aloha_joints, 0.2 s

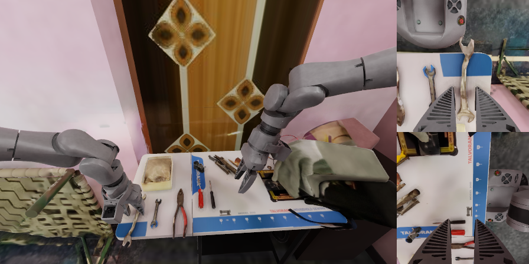R joints 72 -48 -132 -117 -122 41 -40, 449 -127 147, 0 23 -97, -100 -2 0, 55. L joints -64 70 145 -122 40 -24 -48, 411 277 20, 16 0 -99, -5 100 -1, 47. Base. Camera 51 24 632, 84 1 -54, 0 -100 0
[-1.111, 1.226, 2.534, -2.133, 0.706, -0.414, -0.843, 0.39, 1.265, -0.840, -2.311, -2.049, -2.123, 0.722, -0.703, 0.46, 0.000, 0.000, 0.000]

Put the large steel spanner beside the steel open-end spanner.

[-1.145, 1.248, 2.536, -2.151, 0.693, -0.437, -0.869, 0.41, 1.265, -0.840, -2.311, -2.049, -2.123, 0.722, -0.703, 0.47, 0.000, 0.000, 0.000]
